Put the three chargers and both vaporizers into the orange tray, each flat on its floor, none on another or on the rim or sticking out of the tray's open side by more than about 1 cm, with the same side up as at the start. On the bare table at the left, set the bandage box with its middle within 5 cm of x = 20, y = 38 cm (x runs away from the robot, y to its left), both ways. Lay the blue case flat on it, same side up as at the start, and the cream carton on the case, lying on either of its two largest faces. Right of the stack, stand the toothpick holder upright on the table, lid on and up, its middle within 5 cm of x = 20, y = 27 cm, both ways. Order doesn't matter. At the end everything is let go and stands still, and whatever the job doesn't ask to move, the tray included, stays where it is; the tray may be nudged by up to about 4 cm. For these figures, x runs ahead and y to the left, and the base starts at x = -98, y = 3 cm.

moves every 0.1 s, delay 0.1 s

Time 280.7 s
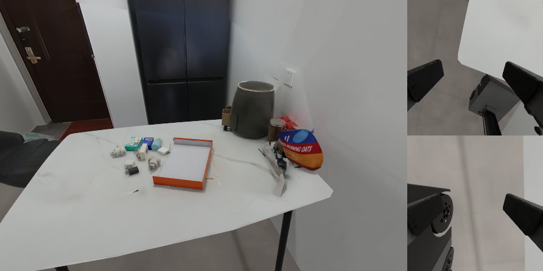C532 R601767281497597523600501506086e603636224 L348610326491599515586500551087e340528250 E500532

B519498490
B519498490
B519498490
B520497490
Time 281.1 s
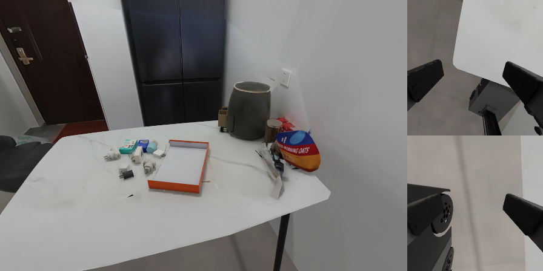C532 R603763279497597523600501507086e605632222 L350606324491599514586500551087e342524248 E500532

B520497490
B520497490
B519498490
B519498491
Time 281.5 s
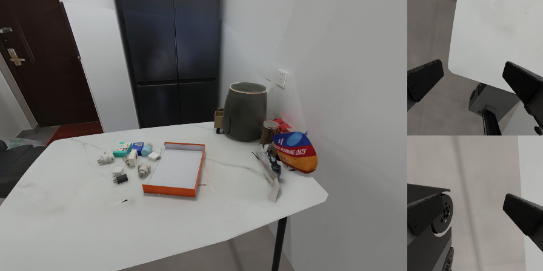C532 R600769277497597523600501506086e603638220 L348613324491599515586500550087e339531247 E500532

B519498491
B519498490
B519498490
B519498490
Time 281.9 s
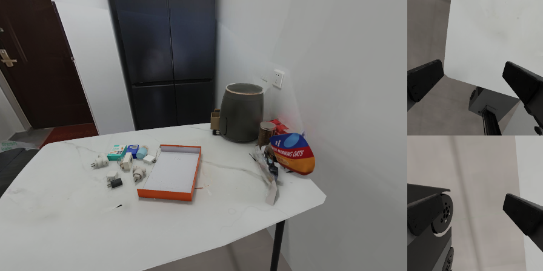C531 R603766278497597523600501506086e605634221 L351609324491599515586500550087e342527248 E500532

B519498490
B519498490
B519498490
B519498490
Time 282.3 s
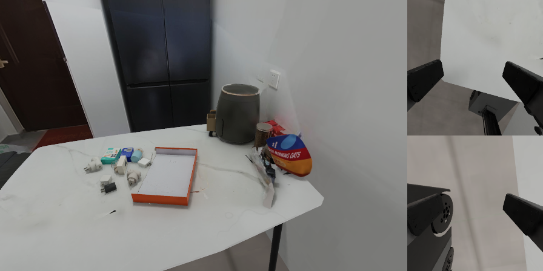C532 R600763285497597523600501506086e602632228 L348606333491599515587500550087e339524256 E500532

B519497490
B520497490
B520497490
B520498490
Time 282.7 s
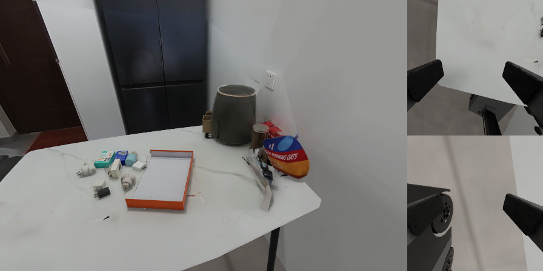C531 R602768280497597523600501507086e605637223 L350611324491599514586500551087e342529248 E500532

B519498490
B519498490
B519498490
B519498491
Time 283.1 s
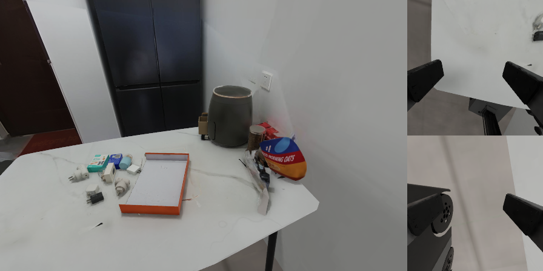C531 R601765281497597523600501507086e604634224 L349608326491599514586500551087e340527249 E500532

B519498491
B519498490
B519498490
B519498490
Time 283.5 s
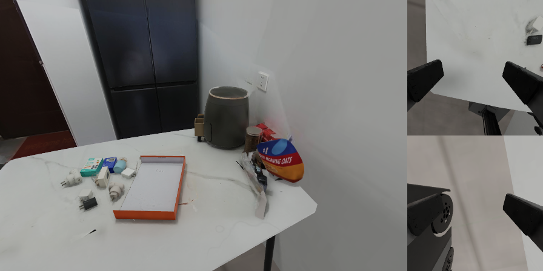C532 R601767279497597523600501506086e603636222 L349611325491599515586500551087e340529249 E500532

B520498490
B520498490
B520498490
B519498490
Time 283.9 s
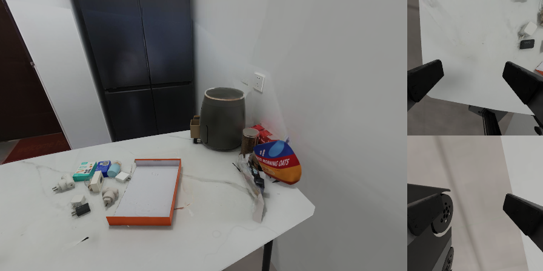C531 R600766282497597523600501506086e602635225 L348609329491599515586500550087e339527253 E500532

B519498490
B519498490
B519498490
B519498490
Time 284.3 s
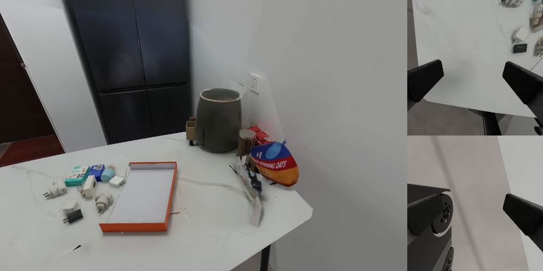C532 R600767284497597523600501508086e604636227 L347610326491599514585500552087e340528249 E500532

B519498490
B519498490
B520498490
B520498490
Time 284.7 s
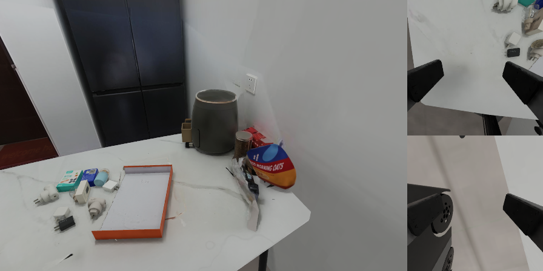C532 R602766282497597523600501506086e605635225 L350609328491599515586500550087e341527252 E500532

B520498490
B519498490
B519498490
B519498490
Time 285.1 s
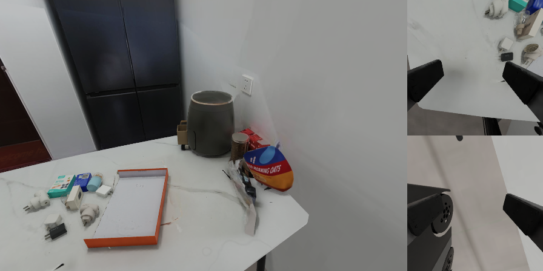C532 R601766279497597523600501506086e604635222 L350610327491599515587500550087e340528250 E500532

B519498490
B519498491
B519498491
B520498490
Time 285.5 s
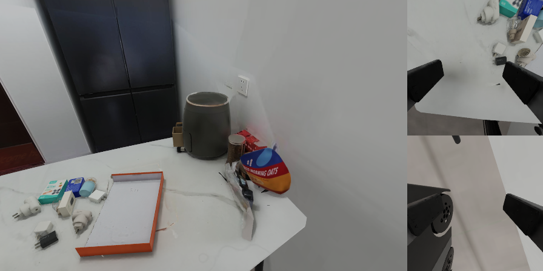C532 R600766279497597523600501506086e603635222 L348609326491599515586500550087e340527249 E500532

B520498490
B520498490
B520498490
B519498490
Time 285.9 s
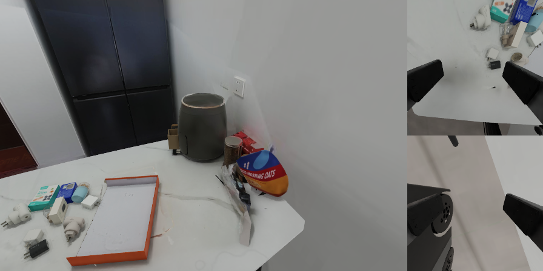C532 R597765280497597523600501506086e599634223 L345608326491599515586500550087e336527250 E500532

B519498490
B519498490
B519498490
B519498490
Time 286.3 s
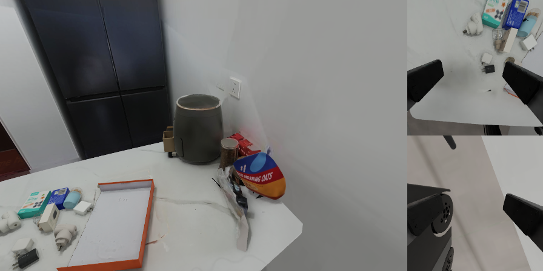C531 R603766282497597523600501506086e606635225 L351609328491599515586500550087e343527252 E500532

B519498490
B519498490
B520498491
B520498491
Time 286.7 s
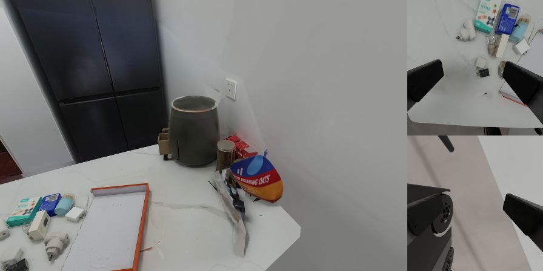C532 R603769280497597523600501507086e605638224 L350612325491599514586500551087e342531249 E500532

B520498490
B519498490
B519498490
B519498490
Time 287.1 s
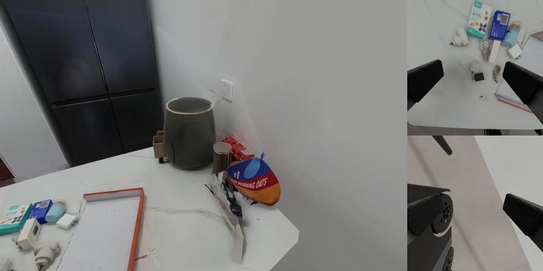C531 R602765283497597523600501507086e605634226 L350608328491599514586500551087e341526251 E500532

B519498490
B519498490
B519498490
B515499493
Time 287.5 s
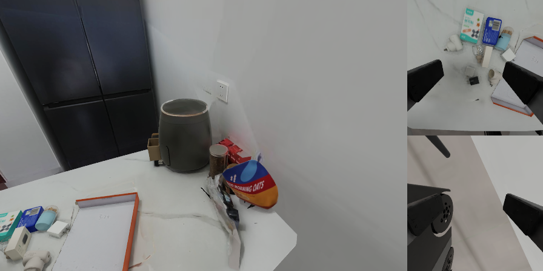C532 R601766278497597523600501506086e604635221 L349609324491599515586500550087e341527248 E500532

B510499496
B505499498
hold
hold
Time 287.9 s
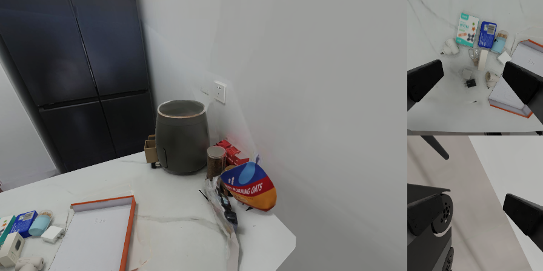C532 R600767281497597523600501506086e602636224 L348611329491599515587500550087e339529253 E503534

E750571
E750571
E704525
E633502
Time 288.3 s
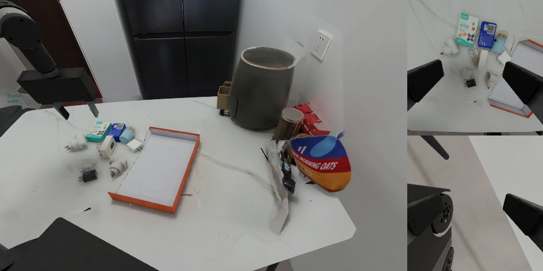C546 R608761234507597522594501466086e588630181 L395605377498599517599500512087e357523310 E527546

E562501
E514500
hold
hold
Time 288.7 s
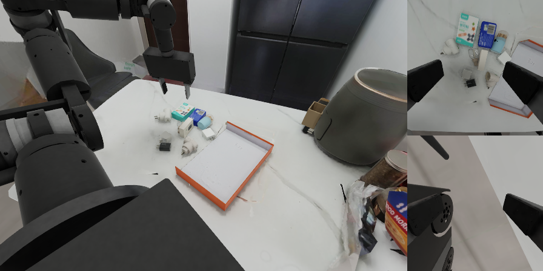C546 R603759187516597517569501428086e561628148 L477602409505599516594500466087e412522368 E550546

L499509496499503501500e498509504
L496532488496509503500e495530511
L489556479492514504500e489552515
L479566473491515504500e481565509
L469564473492512504500e475566499
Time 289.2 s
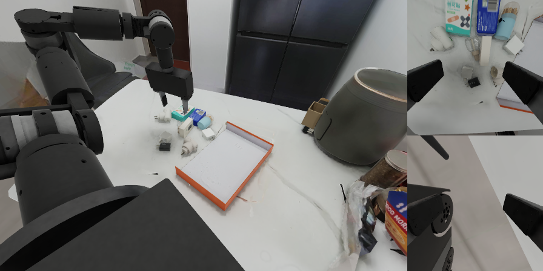C546 R603759187516597517569501428086e561628148 L473618403503600508588501452087e409535371 E550546

L465551478494507503500e474554491
L473532485496503502500e481534490
L488512494e493512496
hold
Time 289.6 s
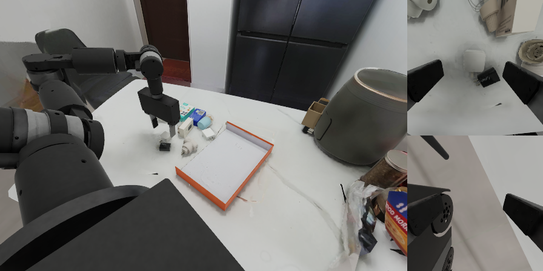C546 R603759187516597517569501428086e561628148 L462637395500600500583500444087e400555369 E550546

hold
hold
hold
L500504500500500500487
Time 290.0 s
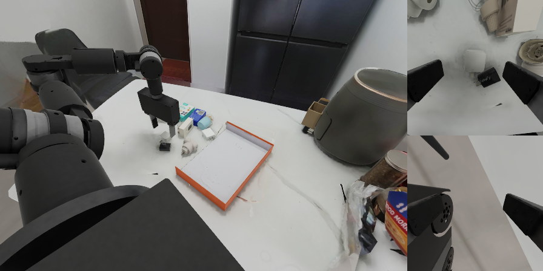C546 R603759187516597517569501428086e561628148 L462637395500600500583500444087e400555369 E550546

L501507500500500500487
L501508500500500500482
L500508500500500500485
L500510500500500500486
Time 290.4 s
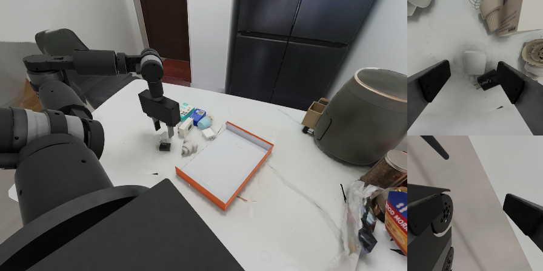C546 R603759187516597517569501428086e561628148 L462639395500600500582500443066e400555369 E550546

L501512500500500500489
L500513500
L500513500
L500512500
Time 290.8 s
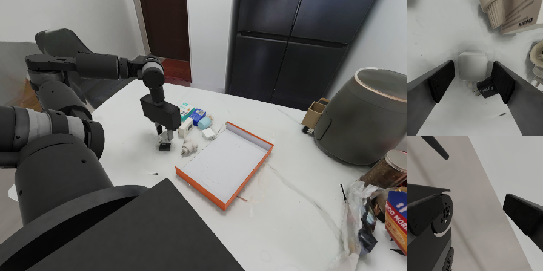C546 R603759187516597517569501428086e561628148 L462644395500600500582500443053e401555369 E550546

L500506500500500500476
L500501500500500500476
L500500500500500500491
L500500500500500500491
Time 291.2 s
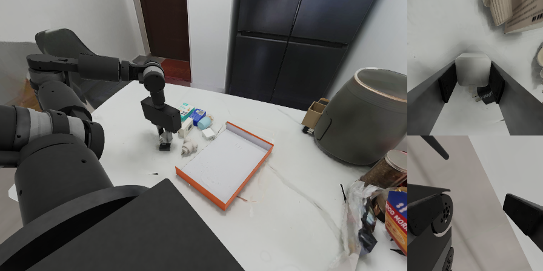C546 R603759187516597517569501428086e561628148 L462647395500600500582500443039e401555370 E550546

L500500500500500500490
L500477500
L500455500
L501471501
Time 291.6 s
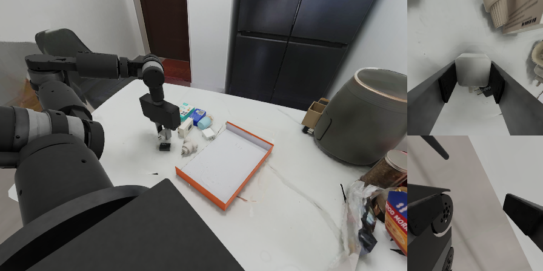C546 R603759187516597517569501428086e561628148 L461643395499600500582501443039e401555369 E550546

L500494500
hold
hold
hold
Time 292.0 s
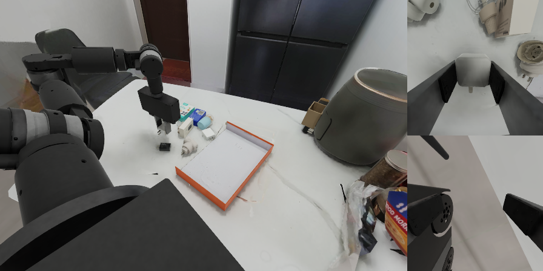C546 R603759187516597517569501428086e561628148 L462635395500600500582500443039e401555369 E550546

L501498502501501501490e502497501
L502494505503504502490e506491504
L506490509505508504490e512485506
L512487510507512506490e521478510
L522486505508517507490e530477512
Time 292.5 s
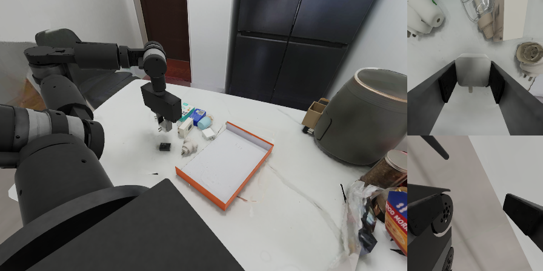C546 R603759187516597517569501428086e561628148 L464632398495600506577507436039e405550371 E550546

L534488499507521507490e540479513
L546495487505525507490e549485514
L556503471503528506490e556493513
L561512455500530504490e560501510
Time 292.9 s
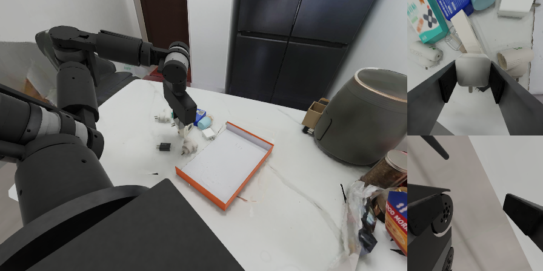C546 R603759187516597517569501428086e561628148 L481628395490598518550521416039e423543376 E550546

L561518439496530503490e560510506
L557522426492530501490e559518502
L548522419490527500490e552524498
L537519418489523499490e546526494
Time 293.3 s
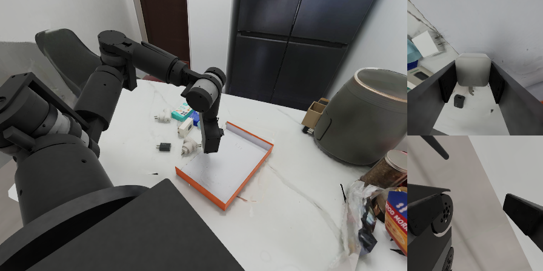C546 R603759187516597517569501428086e561628148 L507636367496599514507515401039e447547378 E550546

L526515427489520499490e535524493
L517510443491514499490e526520493
L508505466495507499490e514512495
L503502487498503500490e505505498
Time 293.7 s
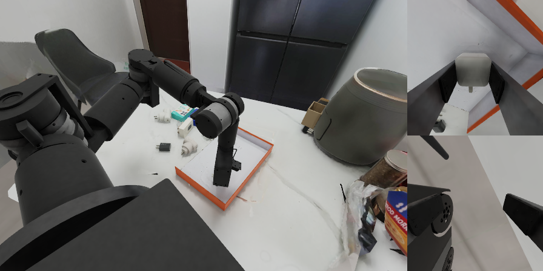C546 R603759187516597517569501428086e561628148 L517641340499600501482501402039e461556376 E550546

L501501498
hold
hold
hold
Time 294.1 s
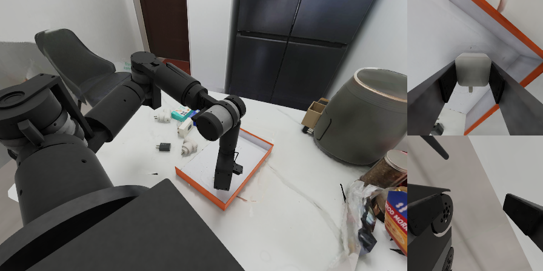C546 R604765183516597517569501428086e562634144 L518648334500600500481500402039e462564371 E550546

L500505500
L500510500
L500509500
L499507500
L500506500e498512500
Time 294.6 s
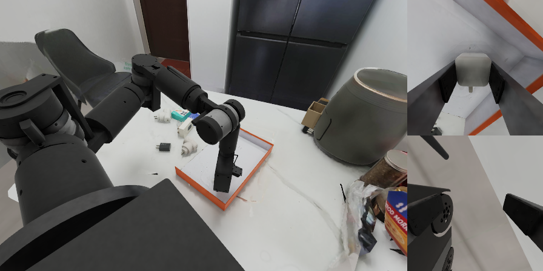C546 R604765183516597517569501428086e562634144 L517650334499600500481500402039e462565371 E550546

L500503500500500500517e498510500
L500501500500500500517
L500500500500500500505
hold
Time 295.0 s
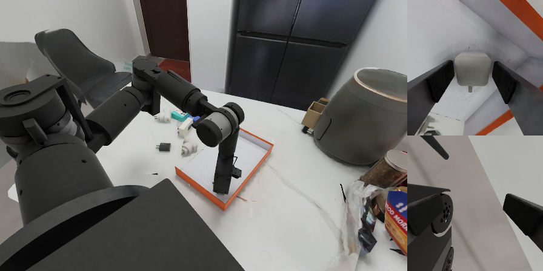C546 R604765183516597517569501428086e562634144 L517652334499600499481499402055e462568371 E550546

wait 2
L500489500
L500478500
L500478500500500499507
L501481500500500499507
